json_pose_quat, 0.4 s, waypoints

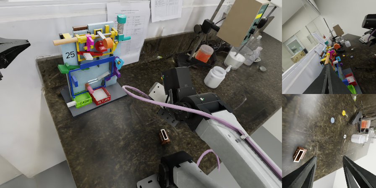R 191 -321 170, 46 -49 -74, 32 -69 65, 52. L 363 76 343, 23 -96 14, -83 -27 -48, 0. Camera -34 6 597, 54 -41 -74, -41 -89 20
{"right": {"position": [0.191, -0.321, 0.170], "rotation": [0.315, 0.903, 0.238, 0.171], "gripper": 0.052}, "left": {"position": [0.363, 0.076, 0.343], "rotation": [0.304, 0.397, -0.523, 0.690], "gripper": 0.000}}

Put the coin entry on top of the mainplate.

{"right": {"position": [0.188, -0.333, 0.154], "rotation": [0.205, 0.957, 0.120, 0.168]}, "left": {"rotation": [0.304, 0.396, -0.523, 0.691]}}
